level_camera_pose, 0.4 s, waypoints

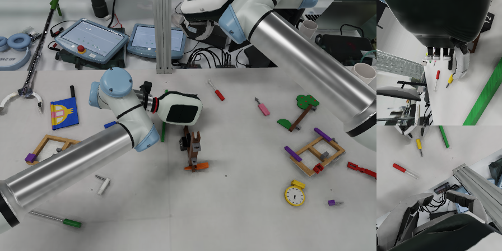R 39 537 682, -11 99 13, -90 -15 42, 24, tips 25 110 202, 29 146 205, 11 102 144, -14 105 142, -31 108 141. L 35 779 573, 21 62 76, 96 0 -27, 32, tips -29 98 211, -32 143 213, -15 98 148, 10 103 143, 26 109 141. Camera 804, 4 85 52, 100 -4 0
R510634421489599513410485542024t500500500i500500500m500500500r500500500l500500500 L509695393521562576596500473032t500500500i500500500m500500500r500500500l500500500

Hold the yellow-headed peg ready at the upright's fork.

R510634421489599513410485542030t500501500 L510698398522562576596500472031
